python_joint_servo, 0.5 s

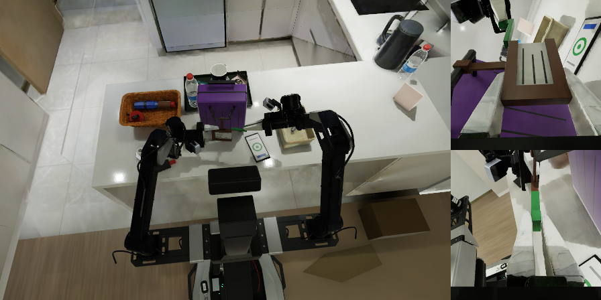R joints 10 123 -69 -7 66 -22, 400 -98 198, 11 95 -29, 88 -23 -41, 9. L joints -19 148 -69 -76 -76 72, 411 30 144, -6 -100 0, -41 2 -91, 58. Camera -141 27 1065, 46 -3 -89, -10 -100 -2
right.servo_j([0.167, 2.150, -1.212, -0.122, 1.154, -0.382])
right.gripper.move(0.009)
left.servo_j([-0.324, 2.587, -1.212, -1.325, -1.318, 1.253])
left.gripper.move(0.058)

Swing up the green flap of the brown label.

right.servo_j([0.201, 2.150, -1.246, -0.281, 1.147, -0.200])
right.gripper.move(0.000)
left.gripper.move(0.017)
